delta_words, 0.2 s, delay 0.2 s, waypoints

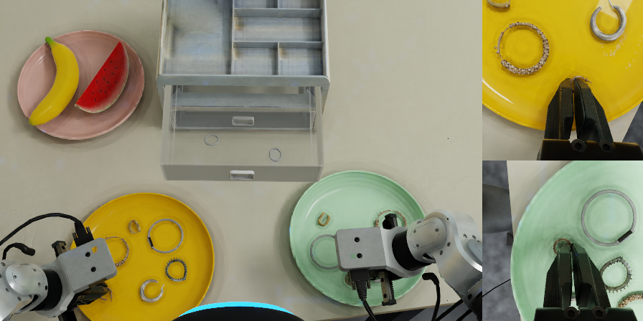R 152 855 213, -50 87 -4, -7 0 100, 2. L -193 855 190, 45 87 20, 42 0 -91, 4. Camera 874, 0 91 41, 100 0 0

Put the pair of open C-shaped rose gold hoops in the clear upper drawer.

R up 46 tipaway 0 close 2 L right 2 up 46 tipright 1 close 4
